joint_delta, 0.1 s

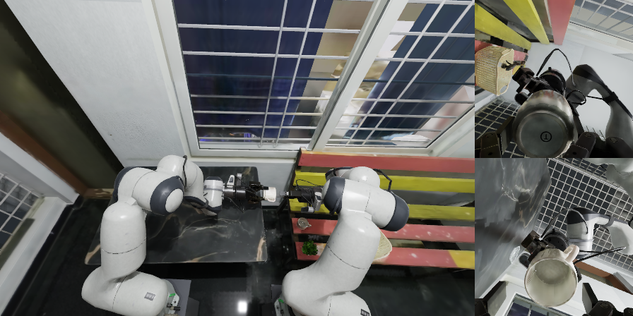R joints -18 34 -9 -121 69 75 89, 466 -242 170, -1 100 0, -38 0 92, 88. L joints -9 34 -18 -122 -108 108 52, 464 -183 176, 1 -100 0, 31 0 95, 70. Camera -47 -20 1081, 64 0 -77, 4 -100 3

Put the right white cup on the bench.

R503493504494504502502500 L500498500499504500501460
